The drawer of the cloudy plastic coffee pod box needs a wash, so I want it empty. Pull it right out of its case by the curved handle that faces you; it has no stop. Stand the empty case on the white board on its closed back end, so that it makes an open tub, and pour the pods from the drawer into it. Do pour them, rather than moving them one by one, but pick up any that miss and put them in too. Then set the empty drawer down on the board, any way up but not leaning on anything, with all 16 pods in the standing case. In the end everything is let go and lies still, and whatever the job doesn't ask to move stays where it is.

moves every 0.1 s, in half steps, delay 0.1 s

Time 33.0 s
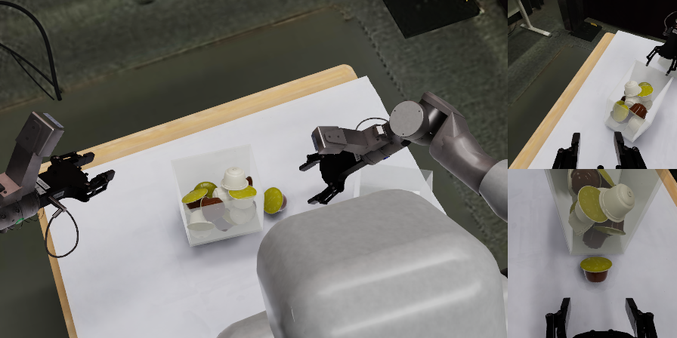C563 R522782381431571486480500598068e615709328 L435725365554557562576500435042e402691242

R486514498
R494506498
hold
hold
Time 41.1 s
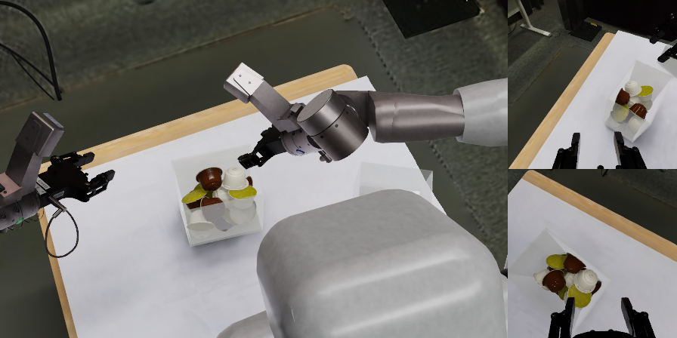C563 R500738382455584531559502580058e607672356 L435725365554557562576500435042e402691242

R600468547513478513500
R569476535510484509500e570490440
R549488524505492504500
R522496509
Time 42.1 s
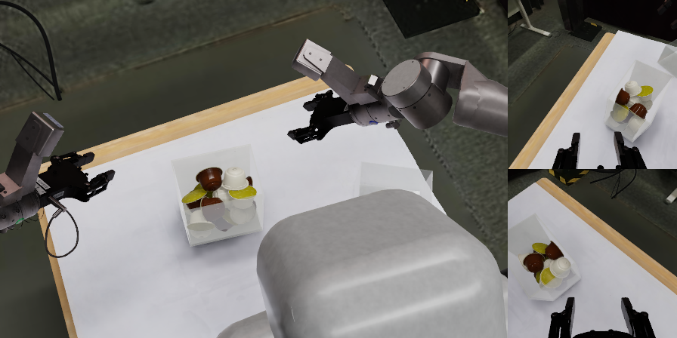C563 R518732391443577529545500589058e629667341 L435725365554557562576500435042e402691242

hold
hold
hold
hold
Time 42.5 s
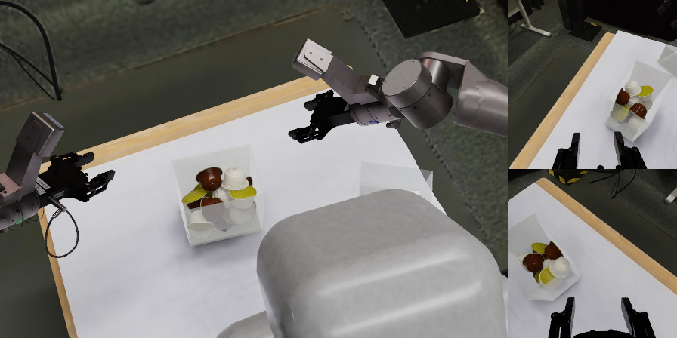C563 R518732391443577529545500589058e629667341 L435725365554557562576500435042e402691242

hold
hold
hold
hold
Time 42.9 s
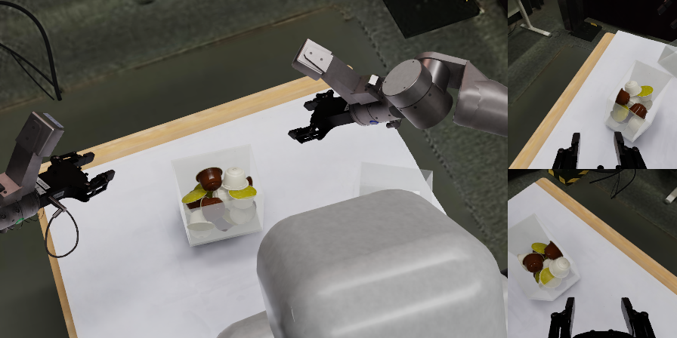C563 R518732391443577529545500589058e629667341 L435725365554557562576500435042e402691242

hold
hold
hold
hold
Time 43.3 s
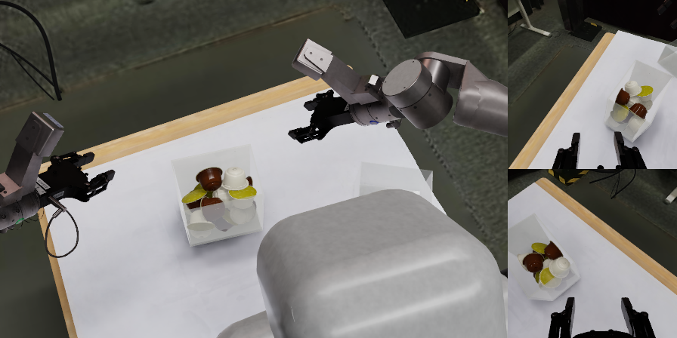C563 R518732391443577529545500589058e629667341 L435725365554557562576500435042e402691242

done
